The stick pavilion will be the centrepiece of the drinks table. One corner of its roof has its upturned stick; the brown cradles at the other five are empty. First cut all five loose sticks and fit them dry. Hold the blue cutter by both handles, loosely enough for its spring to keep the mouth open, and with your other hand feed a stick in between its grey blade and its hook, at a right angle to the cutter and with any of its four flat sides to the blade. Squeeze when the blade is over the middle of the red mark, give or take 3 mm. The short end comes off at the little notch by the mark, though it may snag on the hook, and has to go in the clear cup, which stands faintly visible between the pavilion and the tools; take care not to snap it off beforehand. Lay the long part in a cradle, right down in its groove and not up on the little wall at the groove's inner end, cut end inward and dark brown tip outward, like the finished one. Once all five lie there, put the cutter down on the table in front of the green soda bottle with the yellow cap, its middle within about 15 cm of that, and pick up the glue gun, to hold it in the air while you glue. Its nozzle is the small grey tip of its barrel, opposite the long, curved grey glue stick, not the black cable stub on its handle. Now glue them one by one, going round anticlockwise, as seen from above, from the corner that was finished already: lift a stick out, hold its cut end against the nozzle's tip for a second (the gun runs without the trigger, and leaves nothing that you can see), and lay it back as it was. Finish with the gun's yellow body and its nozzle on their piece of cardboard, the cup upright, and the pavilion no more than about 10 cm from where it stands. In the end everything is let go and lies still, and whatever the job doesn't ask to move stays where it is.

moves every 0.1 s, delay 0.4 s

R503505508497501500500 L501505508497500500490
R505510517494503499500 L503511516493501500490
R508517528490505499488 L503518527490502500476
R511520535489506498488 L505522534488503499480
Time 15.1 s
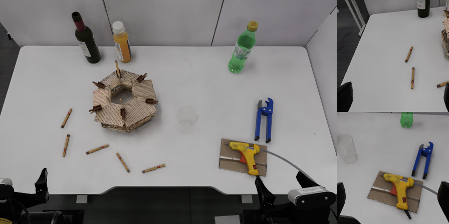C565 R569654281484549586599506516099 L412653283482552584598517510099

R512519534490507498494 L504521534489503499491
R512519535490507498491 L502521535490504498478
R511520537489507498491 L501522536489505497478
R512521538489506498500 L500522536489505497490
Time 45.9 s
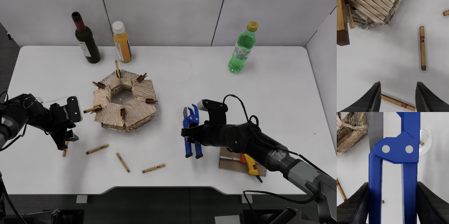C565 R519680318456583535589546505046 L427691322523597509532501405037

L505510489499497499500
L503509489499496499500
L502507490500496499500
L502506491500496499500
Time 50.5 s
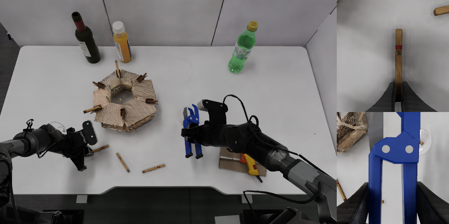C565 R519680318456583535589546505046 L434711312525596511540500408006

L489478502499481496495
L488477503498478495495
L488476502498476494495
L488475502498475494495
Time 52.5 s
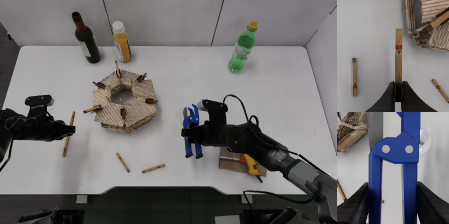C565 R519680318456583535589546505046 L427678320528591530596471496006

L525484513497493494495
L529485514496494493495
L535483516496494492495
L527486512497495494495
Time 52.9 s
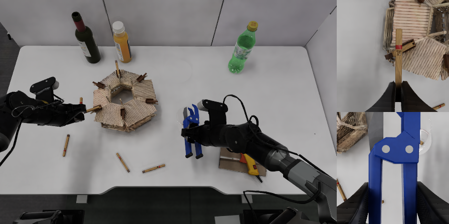C565 R519680318456583535589546505046 L437669327532589531592462513006

L529486511496495494495
L533487512495495493495
L538486514495494492495
L528488510496495494495
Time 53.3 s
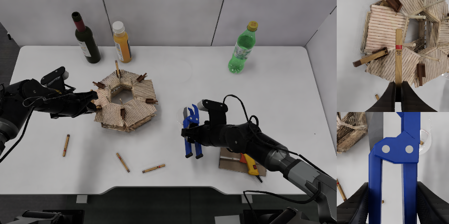C565 R519680318456583535589546505046 L447665332536588530588457521006

L530489509495495493495
L534489510494494492495
L540488512492493491495
L531489508494494493495
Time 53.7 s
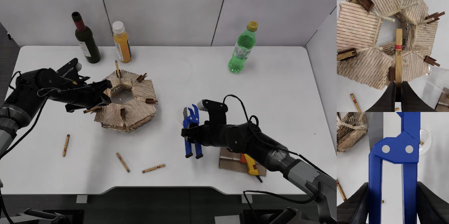C565 R519680318456583535589546505046 L457662336541587528583452528006

L532490508493493492495
L536491509491491490495
L537491509490491490495
L538492510488488489495
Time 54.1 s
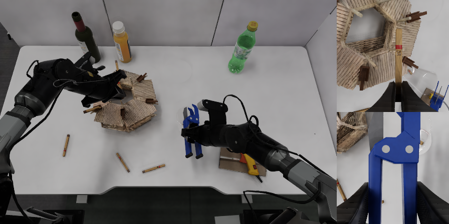C565 R519680318456583535589546505046 L468660340545586525577449537006

L539492511486487488495
L538493511484485488495
L536494511483484488495
L532496510483484488495
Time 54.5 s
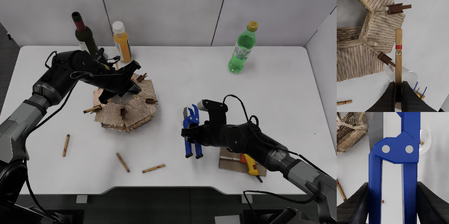C565 R519680318456583535589546505046 L479659344550584521568446549006

L530496510483484488495
L528497509482484489495
L527497509482484489495
L526499507482484489495
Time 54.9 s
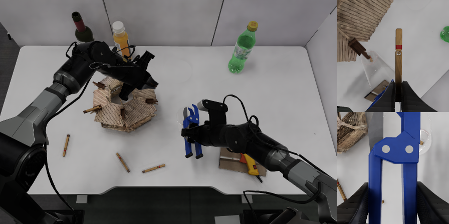C565 R519680318456583535589546505046 L492659348556581517552450569006

L525499506482485489495
L527500505482485490495
L528501504481485490495
L531503500481485490495
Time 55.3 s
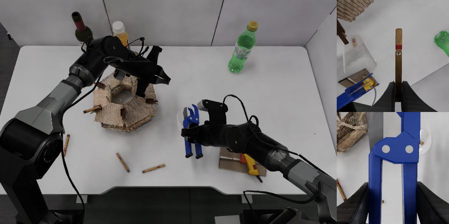C565 R519680318456583535589546505046 L501661353562577512532460586006

L534505497481485490495
L525500498487490493495
L523498496490492494495
L520496494492494495495
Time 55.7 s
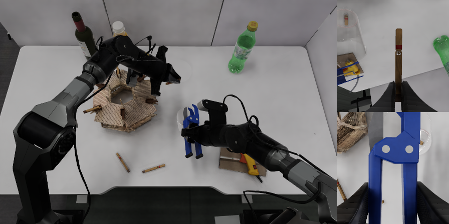C565 R519680318456583535589546505046 L509664354567574508513478597006

L520497492493494495495
L517496493495495496495
L511495492497497497495
L506495490498498498495
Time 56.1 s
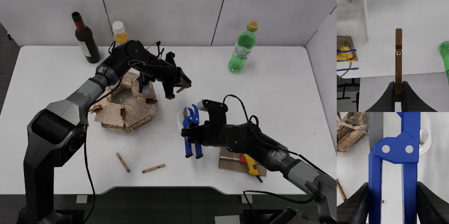C565 R519680318456583535589546505046 L517668353570571504500493600006

L503494489
L502490490
L502487490
L502486490
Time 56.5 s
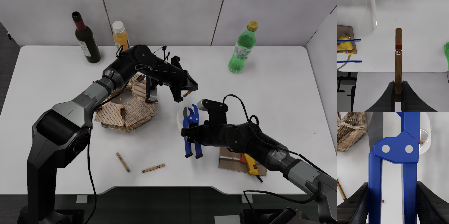C565 R519680318456583535589546505046 L522669351572570504496499600006

L502487491
L502487493
L501487496
L501487498
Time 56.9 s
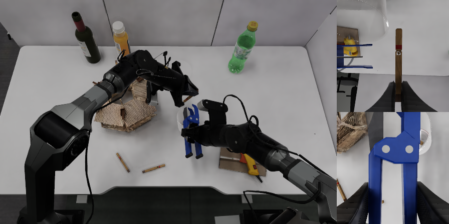C565 R519680318456583535589546505046 L522671348571570503495501600006

L501488498
L501488499
L501488499
L501489499
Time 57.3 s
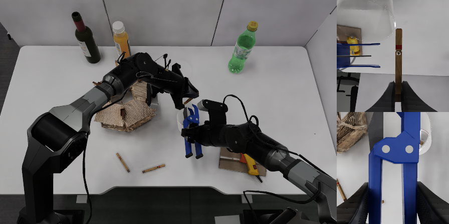C565 R519680318456583535589546505046 L523670346571570503494501600006

L501493499
L501497499
hold
hold
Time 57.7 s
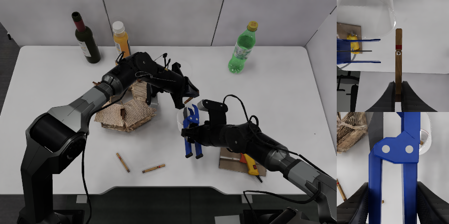C565 R519680318456583535589546505046 L523669346572569504494500600006

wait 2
L499501498499500500495
L498501496498499500495
L498502493497498500495
L498502491497498500495
L499502490
L500501489
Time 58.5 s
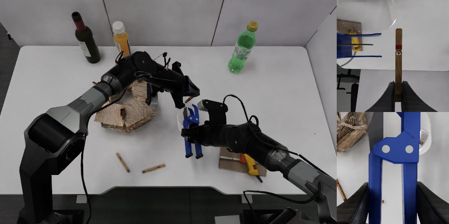C565 R519680318456583535589546505046 L523667345573569504494500600006

L501500488
L501500488
L501501491
L501501493
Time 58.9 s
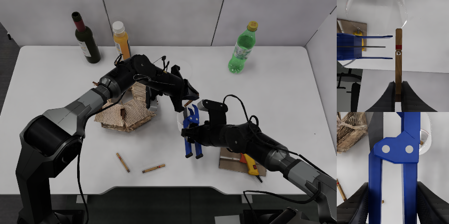C565 R519680318456583535589546505046 L522668342573569503494502600006

L501502493
L502502493
L502502493
L502502494
